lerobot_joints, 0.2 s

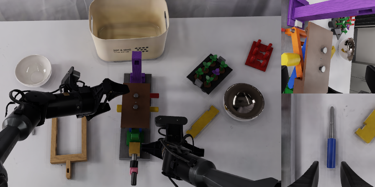R joints 40 101 -51 -38 34 84, 293 -100 53, 45 -5 -89, -11 -99 0, 28. L joints -15 104 -63 -83 46 33, 394 54 160, 34 -78 -52, 7 -53 85, 99. Camera -3 -4 968, 45 -1 -89, -3 -100 0
{"right_j1.pos": 39.8, "right_j2.pos": 100.5, "right_j3.pos": -50.8, "right_j4.pos": -38.1, "right_j5.pos": 34.5, "right_j6.pos": 83.6, "right_grip.pos": 28, "left_j1.pos": -14.9, "left_j2.pos": 104.2, "left_j3.pos": -63.1, "left_j4.pos": -82.8, "left_j5.pos": 46.0, "left_j6.pos": 32.5, "left_grip.pos": 99}

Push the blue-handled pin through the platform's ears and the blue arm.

{"right_j1.pos": 38.6, "right_j2.pos": 103.9, "right_j3.pos": -50.6, "right_j4.pos": -41.2, "right_j5.pos": 31.8, "right_j6.pos": 86.8, "right_grip.pos": 27, "left_j1.pos": -14.9, "left_j2.pos": 104.2, "left_j3.pos": -63.1, "left_j4.pos": -82.8, "left_j5.pos": 46.0, "left_j6.pos": 32.5, "left_grip.pos": 100}
